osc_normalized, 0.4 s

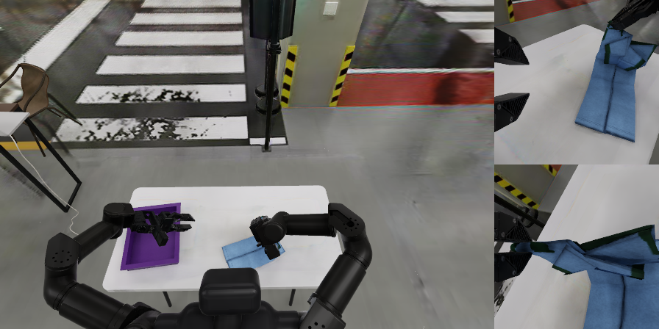R 489 -141 215, 64 -11 -76, -28 89 -37, 12. L 475 199 225, 30 -72 -63, -47 46 -75, 35. Camera -105 -48 1313, 65 -2 -76, -2 -100 0

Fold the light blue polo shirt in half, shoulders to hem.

[-0.137, 0.335, -0.084, -0.079, -0.027, 0.024, 1.00, 0.000, 0.000, 0.000, 0.000, 0.000, 0.000, 0.30]
